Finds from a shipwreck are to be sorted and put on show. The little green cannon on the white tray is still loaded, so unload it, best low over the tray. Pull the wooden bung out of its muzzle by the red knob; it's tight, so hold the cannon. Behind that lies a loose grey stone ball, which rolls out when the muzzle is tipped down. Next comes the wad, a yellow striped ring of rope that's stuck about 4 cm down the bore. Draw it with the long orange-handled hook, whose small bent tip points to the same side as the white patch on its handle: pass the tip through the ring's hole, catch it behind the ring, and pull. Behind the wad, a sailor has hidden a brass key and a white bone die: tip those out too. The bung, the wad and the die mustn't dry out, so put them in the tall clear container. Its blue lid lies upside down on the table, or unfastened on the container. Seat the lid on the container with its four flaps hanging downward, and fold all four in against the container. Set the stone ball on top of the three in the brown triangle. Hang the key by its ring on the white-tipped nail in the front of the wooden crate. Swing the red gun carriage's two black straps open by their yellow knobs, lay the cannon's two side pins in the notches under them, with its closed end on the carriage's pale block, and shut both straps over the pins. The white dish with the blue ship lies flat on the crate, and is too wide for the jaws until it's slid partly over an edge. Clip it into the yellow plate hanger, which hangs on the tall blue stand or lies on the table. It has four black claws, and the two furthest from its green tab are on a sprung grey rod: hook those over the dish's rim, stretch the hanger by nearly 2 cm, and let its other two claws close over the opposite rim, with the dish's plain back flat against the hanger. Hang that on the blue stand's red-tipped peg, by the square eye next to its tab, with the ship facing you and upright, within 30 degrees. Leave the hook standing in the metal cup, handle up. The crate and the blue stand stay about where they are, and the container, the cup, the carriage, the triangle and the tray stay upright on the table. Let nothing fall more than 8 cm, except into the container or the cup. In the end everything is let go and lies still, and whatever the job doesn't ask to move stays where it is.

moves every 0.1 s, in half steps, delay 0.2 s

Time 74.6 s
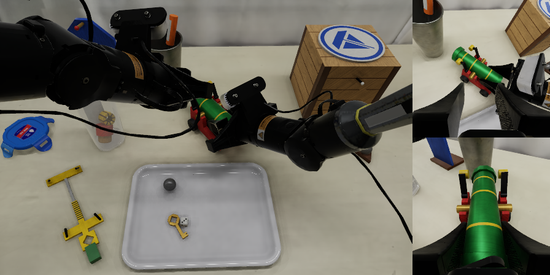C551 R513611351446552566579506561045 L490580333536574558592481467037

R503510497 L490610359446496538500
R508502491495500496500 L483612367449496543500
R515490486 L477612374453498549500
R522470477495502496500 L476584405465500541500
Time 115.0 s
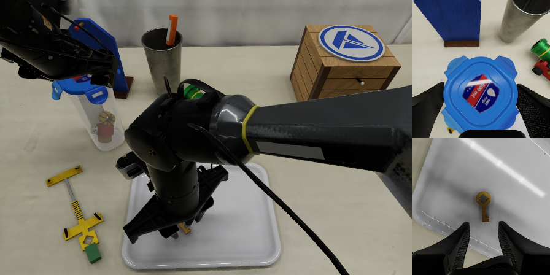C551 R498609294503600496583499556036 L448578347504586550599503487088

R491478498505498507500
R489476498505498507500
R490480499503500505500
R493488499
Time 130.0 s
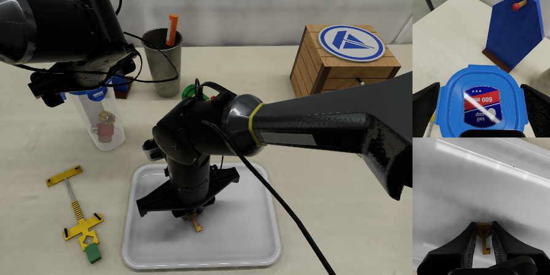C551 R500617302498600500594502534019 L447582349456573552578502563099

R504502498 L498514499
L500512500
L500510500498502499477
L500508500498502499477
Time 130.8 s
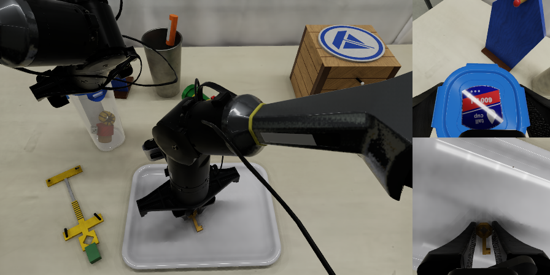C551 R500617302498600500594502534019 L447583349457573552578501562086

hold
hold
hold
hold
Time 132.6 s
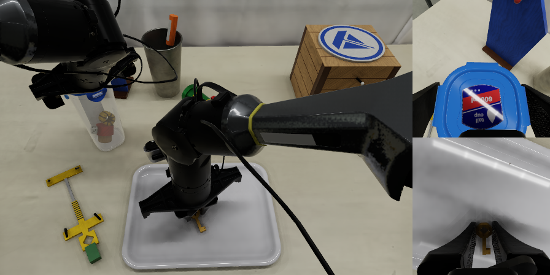C551 R501617301501600499594499535019 L447582349457575551579503562099

R486458507503502508490 L497426497
R486466507503502508490 L497442497
R485470505503502508490 L497464497
R483470507503502508490 L496476499
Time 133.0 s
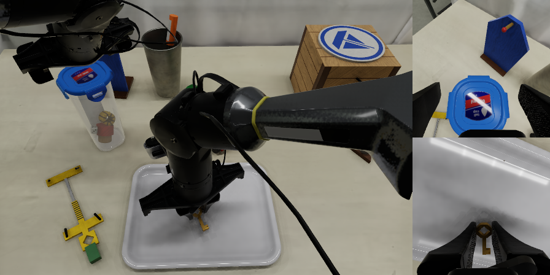C551 R502614301503600498594498535019 L447571349457574551579502562099

R485470505503502508490 L497482500
R485470505503502508490 L497484500
R486476504502500507490 L497484500
R490486502 L497484500
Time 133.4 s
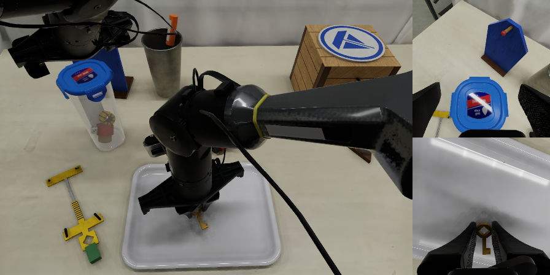C551 R501612301502600499594499535019 L447569349457575551579503562099

R496494499 L499486502
L500490500
L500496500
hold
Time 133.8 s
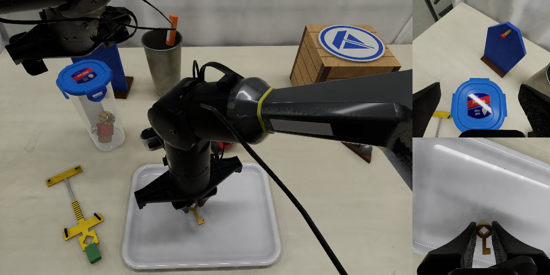C551 R500610302500600500594500535019 L447567349457574552578502562099

hold
hold
R500490500 L499492486498512506500
R500480500 L496486470494524510500
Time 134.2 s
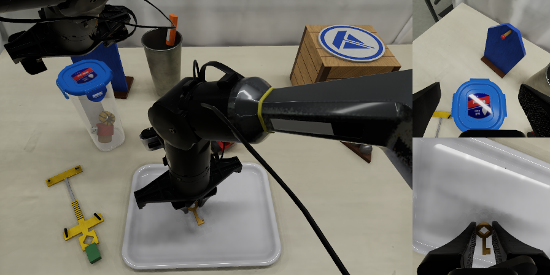C551 R500610302499600500594501535019 L447567349457574552578502562099

R500468500 L493476438486546522495
R500462500 L495472417480566533495
R512472510506502505490 L499474404477580539490
R523484522509504511490 L502480399479586540492
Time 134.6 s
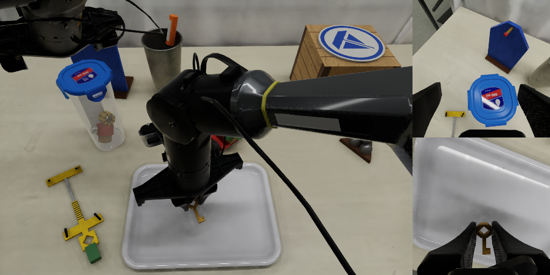C551 R500607302500600500594501535019 L444563342459573554586512550096

R558494552521508521490 L508496402480588541489
R582498579534510532490 L513506405482588542492
R604494597548514536490 L518522412482586542490
R613488605555514537490 L521534415483586544493
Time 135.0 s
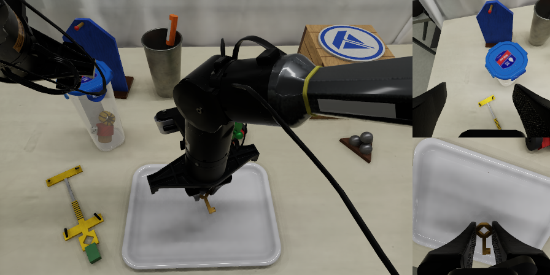C551 R509604307490599507595507530019 L442558324471572563592539497080

R618480602561516534490 L524546420483586544489
R621476599563518531490 L527554423483586544492
R624470591567520523490 L530562428482586545489
R627464586568520516490 L532570432482584545492
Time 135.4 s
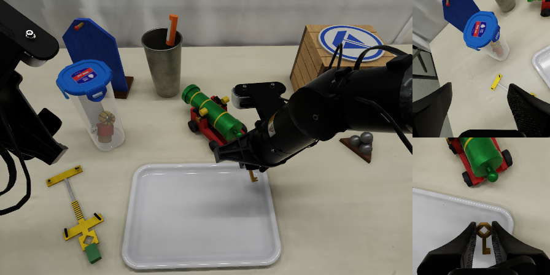C551 R527604321476591534596516524019 L444562312483572567571556458068

R629458577569518509490 L534576437481582547490
R633454572571518500490 L534578439479580548493
R638450564572522496490 L534580442478578550489
R639446556570524492490 L531582445477576551492
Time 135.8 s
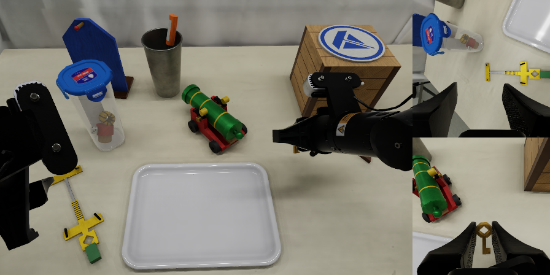C551 R549601334476571566597517517019 L449572302494576564527563427054

R631448547566522488490 L529584448476574556493
R623454538560522486490 L527588450475572560500
R581468522542514488490 L526588451473570562500
R545478512526506491490 L525586453472568563500
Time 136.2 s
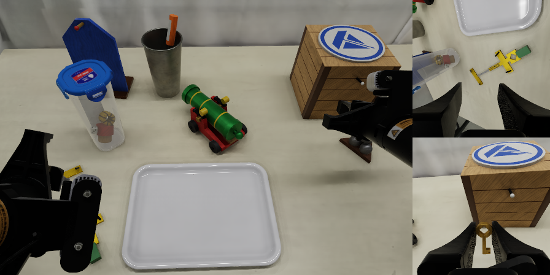C551 R573594344491542590599509506019 L454583294496582557475554420043

R515492505512500495490 L522584453474566564500
R501500498505498497490 L519584453472564566500
R496504499 L517568462478552553500
R494504498 L514552472483538541500
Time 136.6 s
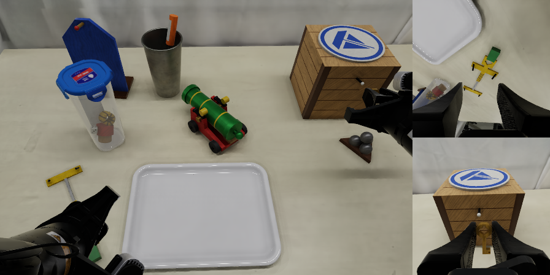C551 R582591347498529596600504501019 L460597287485586548430525433042

R494504498 L509530481490522521500
R494504498 L504518490494510510500
R496504499 L501510493496504505500
R496504499 L500510494
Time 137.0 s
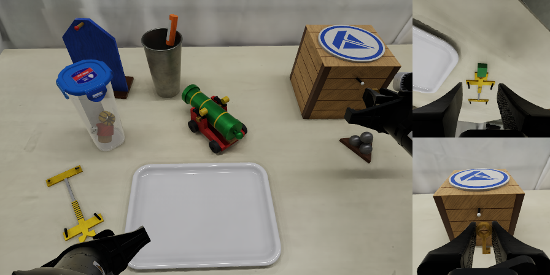C551 R582591347498528596600503501019 L462604283476586546415504448042

L500508494
L500508494
L500506494
L500506497
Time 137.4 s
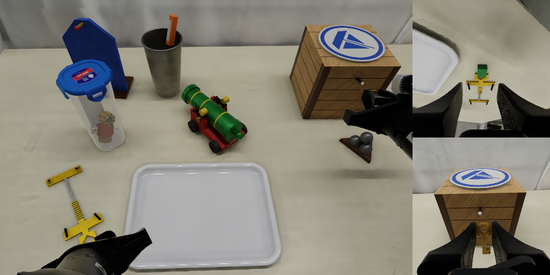C551 R582591347497528596600503502019 L462605283476586545414503449042

L500504497
hold
hold
hold
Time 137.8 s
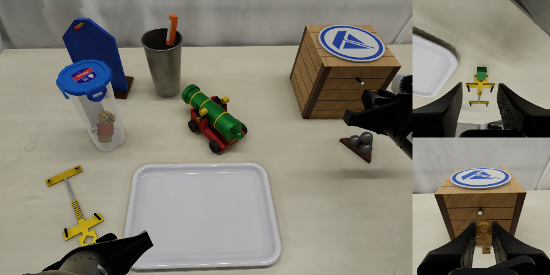C551 R582591347497528596600503502019 L463606282476586545414502449042

hold
R497496503 L493508505
R495494506 L488518511
R494492513503500500490 L480536520
R495490522 L475548532504500501500
R498492527 L478548531
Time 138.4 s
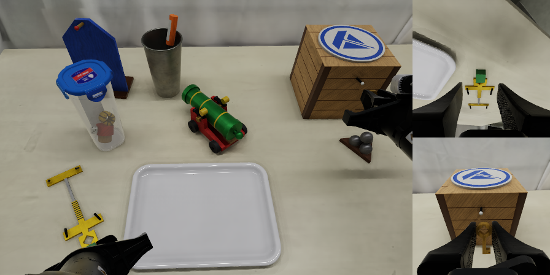C551 R581591347496528596600503503019 L462608283475586544414501449042

R501498527 L484540528
R503502521 L489530522
R504504517 L489524519
R504502511 L491516513
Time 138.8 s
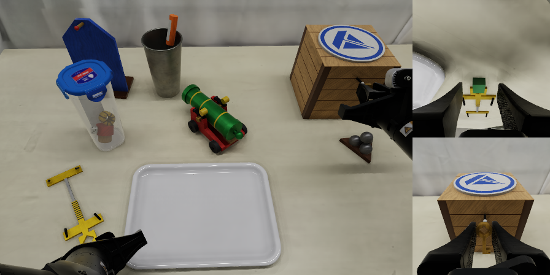C551 R580590351496526596600502504019 L459615287475586545414501449042

R503500508 L492512509
R505500507 L493512502
R505500507 L493510499
R506500505 L491510498
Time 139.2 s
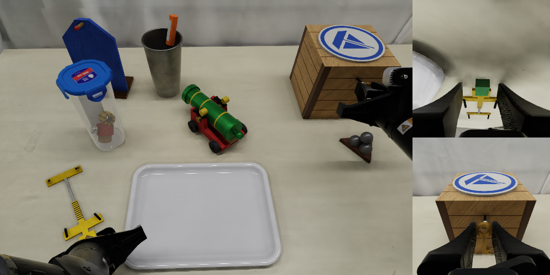C551 R580591352496526596600502504019 L458617289475585547414503449042

R505500504 L491510498
R503500503 L491510498496500502460
L491510498496500502460
L490510496496500502475
